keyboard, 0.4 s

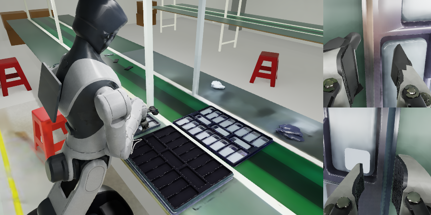R -114 920 1307, 9 90 43, 61 29 -74, 27. L -531 916 1685, 40 92 5, 56 -20 -80, 26. Camera 957, 0 50 86, 100 0 0

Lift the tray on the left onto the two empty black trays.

R> d1 f12 s2 x8 L> a2 f13 x10
